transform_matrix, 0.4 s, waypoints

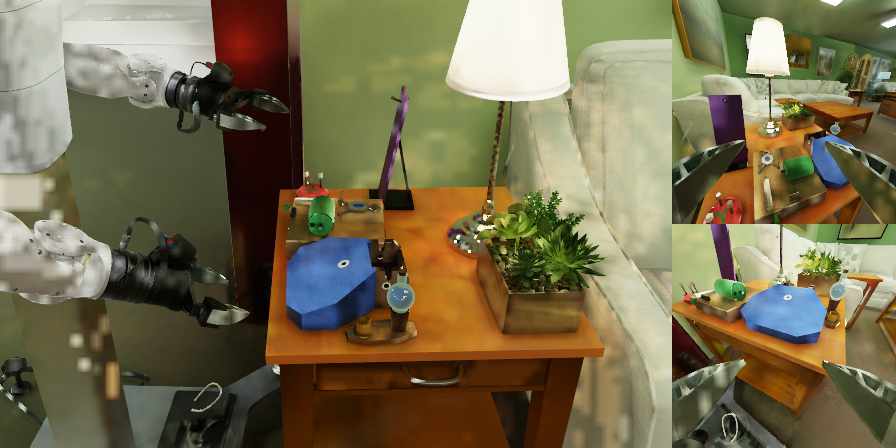R 323 -103 49, 75 44 -50, 50 -87 -1, 108. L 360 250 240, 93 -32 -14, -32 -95 3, 103. Camera 527 -976 681, -2 87 -49, 100 3 0
right matrix: 0.433 0.499 0.751 0.323 0.241 -0.867 0.436 -0.103 0.869 -0.008 -0.495 0.049; gripper: 0.108
left matrix: 0.147 -0.324 0.935 0.360 -0.018 -0.946 -0.325 0.250 0.989 0.031 -0.145 0.240; gripper: 0.103

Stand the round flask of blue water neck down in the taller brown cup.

left matrix: 0.453 -0.392 0.801 0.445 -0.184 -0.920 -0.346 0.133 0.872 0.009 -0.489 0.266; gripper: 0.074
